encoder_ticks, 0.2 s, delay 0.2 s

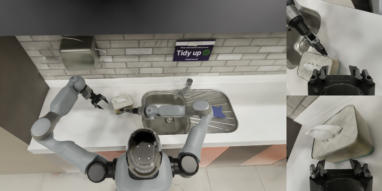R joints -154 -63 91 99 149 1 9, 514 138 49, 35 75 -56, 26 -66 -71, 70. L joints 132 29 -92 -79 -32 -44 79, 497 268 157, -5 -48 -87, -51 77 -39, 57. Camera -193 17 1281, 57 -3 -82, -4 -100 1
295,1328,3087,3175,3744,2058,2149,70,3550,2380,1005,1146,1678,1544,2942,57

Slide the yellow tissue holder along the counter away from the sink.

273,1258,3115,3113,3789,2119,2202,70,3550,2380,1005,1146,1678,1544,2942,57
